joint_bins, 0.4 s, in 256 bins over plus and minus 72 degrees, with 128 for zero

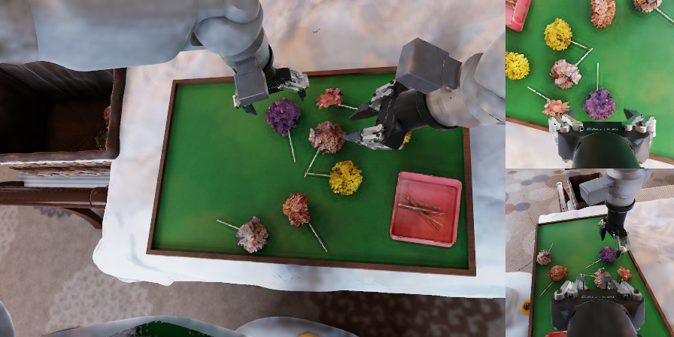R joints -113 -44 60 106 76 -3 -36, 432 -85 257, 4 65 -76, 100 -7 -1, 33. L joints 130 77 -68 -82 -21 -14 48, 508 81 129, 1 0 -100, -40 92 0, 94. Camera 177 -186 914, 23 34 -91, 23 -93 -28

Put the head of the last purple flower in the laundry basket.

128 128 128 128 128 128 128 84 137 128 126 132 134 130 125 227
